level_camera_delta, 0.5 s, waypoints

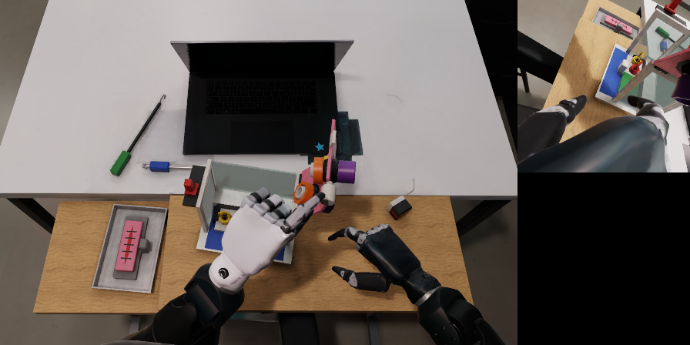R 137 748 229, -81 57 12, -12 -37 92, 46, tips 11 88 164, 12 152 178, -5 101 117, -19 108 113, -38 117 110. L 76 558 241, 81 12 58, 16 -99 -2, 46, tips 10 96 159, 11 164 162, 26 112 111, 34 109 111, 57 108 108. Camera 880, 0 88 47, 100 0 0

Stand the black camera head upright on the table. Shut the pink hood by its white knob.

R520548526517496435509t500499500i500501500r500500500 L498502502500499501497t500501500
